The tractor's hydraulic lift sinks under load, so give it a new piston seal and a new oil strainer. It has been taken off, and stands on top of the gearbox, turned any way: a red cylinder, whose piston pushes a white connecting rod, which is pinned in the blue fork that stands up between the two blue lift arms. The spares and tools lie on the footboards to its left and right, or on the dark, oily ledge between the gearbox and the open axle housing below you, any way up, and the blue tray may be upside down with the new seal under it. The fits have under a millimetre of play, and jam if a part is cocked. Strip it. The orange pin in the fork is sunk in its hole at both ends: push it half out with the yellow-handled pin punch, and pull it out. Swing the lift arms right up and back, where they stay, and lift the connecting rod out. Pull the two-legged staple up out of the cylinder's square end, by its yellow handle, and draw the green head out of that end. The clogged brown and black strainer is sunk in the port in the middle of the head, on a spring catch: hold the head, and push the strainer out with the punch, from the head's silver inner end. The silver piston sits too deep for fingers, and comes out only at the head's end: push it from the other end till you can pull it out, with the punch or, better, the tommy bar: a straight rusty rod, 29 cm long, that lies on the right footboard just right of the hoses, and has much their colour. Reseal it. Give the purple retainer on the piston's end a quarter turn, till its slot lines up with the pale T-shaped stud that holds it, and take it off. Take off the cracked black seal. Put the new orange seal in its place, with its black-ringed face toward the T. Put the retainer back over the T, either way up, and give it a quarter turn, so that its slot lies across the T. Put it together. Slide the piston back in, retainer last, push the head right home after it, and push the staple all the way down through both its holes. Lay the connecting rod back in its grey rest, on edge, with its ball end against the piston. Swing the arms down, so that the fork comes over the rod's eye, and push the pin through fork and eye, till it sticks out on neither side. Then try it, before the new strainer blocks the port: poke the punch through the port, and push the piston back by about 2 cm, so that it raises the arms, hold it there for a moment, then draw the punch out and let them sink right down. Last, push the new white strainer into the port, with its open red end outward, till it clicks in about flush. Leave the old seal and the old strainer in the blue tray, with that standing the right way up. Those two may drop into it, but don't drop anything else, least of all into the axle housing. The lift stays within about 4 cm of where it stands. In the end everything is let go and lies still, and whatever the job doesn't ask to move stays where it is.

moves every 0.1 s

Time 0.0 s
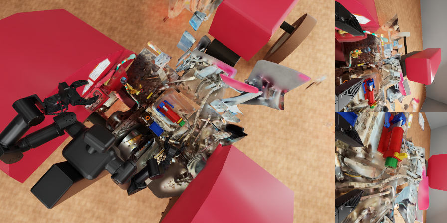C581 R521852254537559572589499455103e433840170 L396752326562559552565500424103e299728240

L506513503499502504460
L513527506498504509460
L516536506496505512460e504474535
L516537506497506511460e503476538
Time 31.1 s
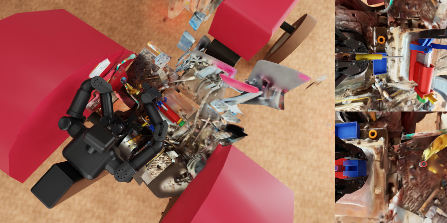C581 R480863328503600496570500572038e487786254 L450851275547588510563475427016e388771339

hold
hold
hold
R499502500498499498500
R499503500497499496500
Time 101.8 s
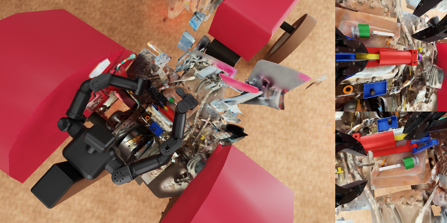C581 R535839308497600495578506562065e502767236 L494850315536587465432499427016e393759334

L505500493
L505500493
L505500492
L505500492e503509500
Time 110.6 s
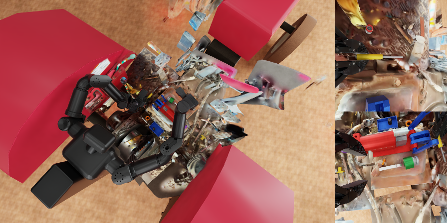C581 R535839308497600495578506562065e502767236 L457881340532586539577501436016e382767342

L499520501498502499490
L498513501
L496512502
L497511502e497511502
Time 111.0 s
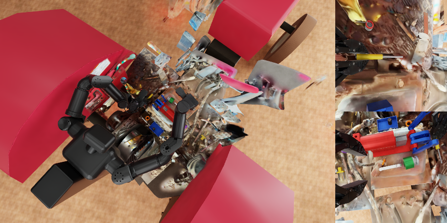C581 R535839308497600495578506562065e502767236 L458886340534586538576499435016e382771343

L497511501e497511502
L496511500
L497510501
L498510501
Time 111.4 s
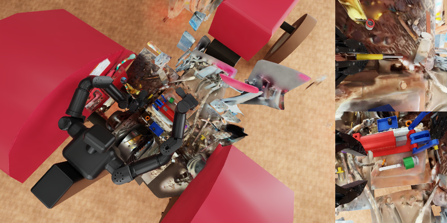C581 R535839308497600495578506562065e502767236 L458888340533586538576499435016e382774343

L497509501
L496507501
L497504501
L498503501
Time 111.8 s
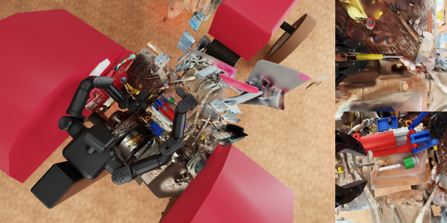C581 R535839308497600495578506562065e502767236 L458890340533586538576499435016e382775342

L498502501
L497502501
L497502501
L497502501
L497502501
L497502501
L497502501
L498502501
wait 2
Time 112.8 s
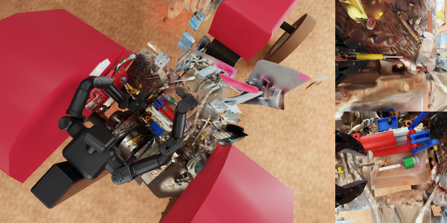C581 R535839308497600495578506562065e502767236 L457891340533586538576499435016e382775342

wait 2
L500503500
L500506500
L500505499
L501505499
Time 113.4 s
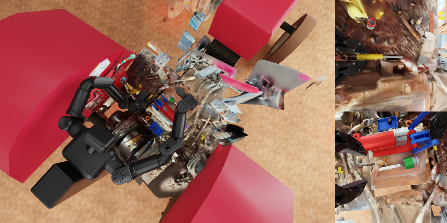C581 R535839308497600495578506562065e502767236 L457893341533586538576500435016e382777342

L501506500
L501505500
L500506499
L501506499e497509501
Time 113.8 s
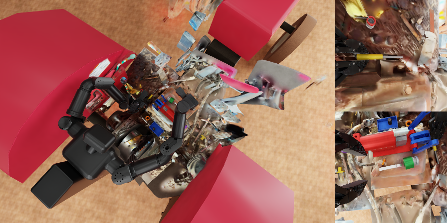C581 R535839308497600495578506562065e502767236 L458894341534586539576499435016e383778342

L500500500
L500500500500500500490
hold
hold
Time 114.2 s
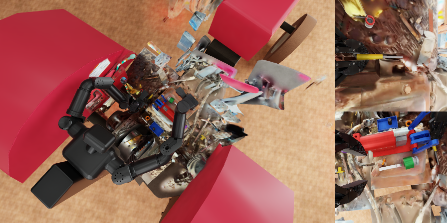C581 R535839308497600495578506562065e502767236 L458894341534586539576499435016e382779342

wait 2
L498500502
L496500505
L494500507
L493499507
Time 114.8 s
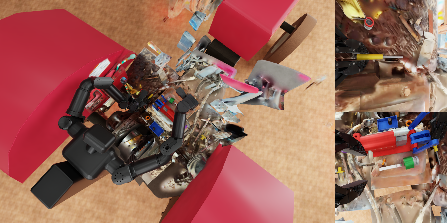C581 R535839308497600495578506562065e502767236 L457894343534586539576499435016e381779343

L495499504500500500519
L497499502500500500519
L500499500500500500516
L501499500500500500506
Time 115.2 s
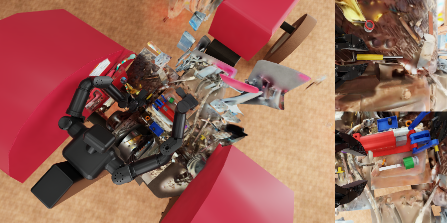C581 R535839308497600495578506562065e502767236 L456894344534586539576500435032e380778343

hold
hold
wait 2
L497489496
L493480492
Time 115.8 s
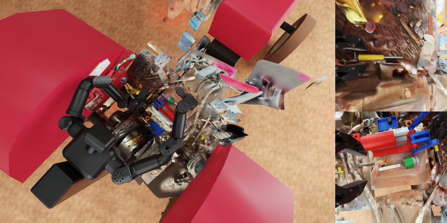C581 R535839308497600495578506562065e502767236 L454892342533586539576500435033e379777344

L492474490
L492473490
L493466482498502506524
L493459475497505514524
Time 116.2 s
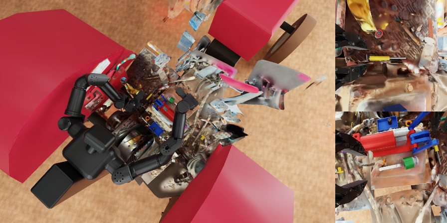C581 R535839308497600495578506562065e502767236 L449882336526590536575505434044e377768344

L504456471497507514518
L509462468497508513506
L510473466497509513500
L512479467498509512500
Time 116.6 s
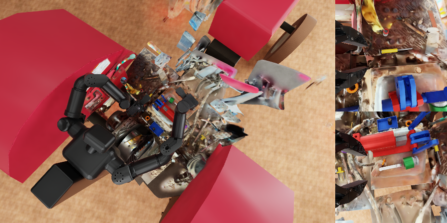C581 R535839308497600495578506562065e502767236 L449869322509595529565517426056e384758340

L510488477498506508500
L511493476497507507500e514513495
L510496470496509510500e517520493
L510499470495507507500
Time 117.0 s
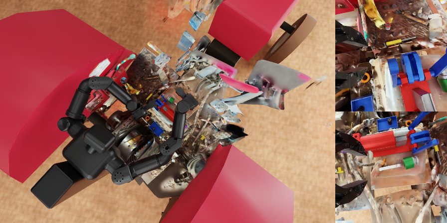C581 R535839308497600495578506562065e502767236 L453866312499597525554521418056e391761336

L509503472494509505500
L508507470493513506500e515520492
L508511471492515504500e511526495
L505515473490516502500
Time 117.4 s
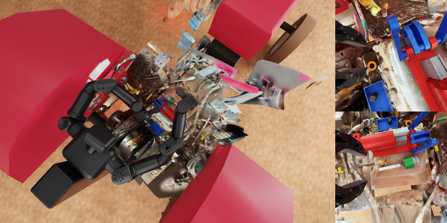C581 R535839308497600495578506562065e502767236 L456868303497598518538517409056e396766333

L500517481491515501500
L499516488493512500500e499522502
L498515492495509500500e496524503
L498514492495507500500
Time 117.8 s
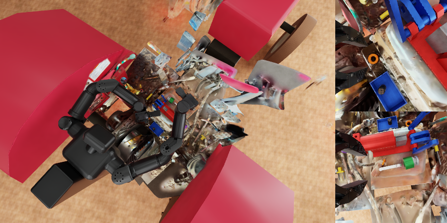C581 R535839308497600495578506562065e502767236 L455875297499600507518508402056e397774334

L498511494495506500500
L498508497496504500500
L498508498497503500500
L499508498497504499500e495515502
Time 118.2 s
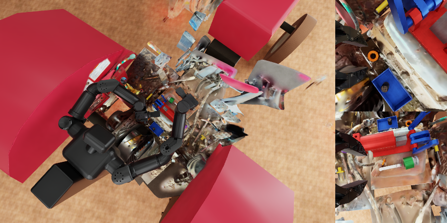C581 R535839308497600495578506562065e502767236 L455878296499600503511503401056e396777334

L499507498497504499500e495516502
L498508497497503500500
L499505498
L500501499
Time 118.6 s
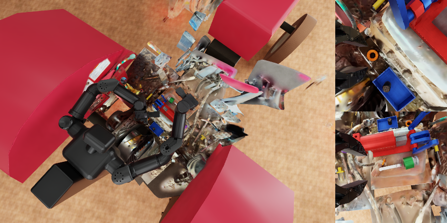C581 R535839308497600495578506562065e502767236 L454881295500600500507500400056e395780334

hold
hold
L500510501
L500517503
L498515502
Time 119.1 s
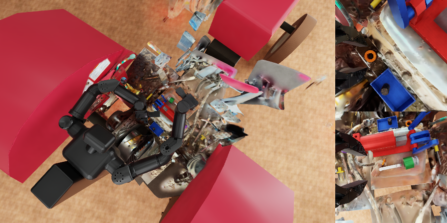C581 R535839308497600495578506562065e502767236 L455884296500600500507500400056e395782334

L498513500
L499513500
L498514499e498515498
L498509499e497514499
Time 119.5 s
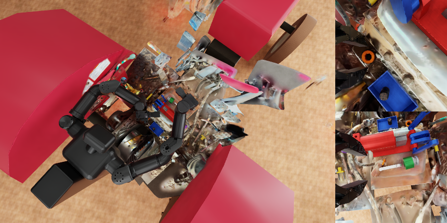C581 R535839308497600495578506562065e502767236 L454889297500600501507501400056e395786333

L499507498
L500507500
L500507499
L499508499
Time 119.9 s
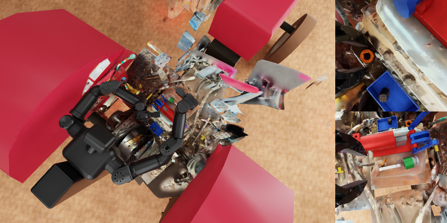C581 R535839308497600495578506562065e502767236 L454891296500600500507500400056e395788332

L499509500e497512498
L499506500e497512499
L499503498499499500471
L500501500499499500471
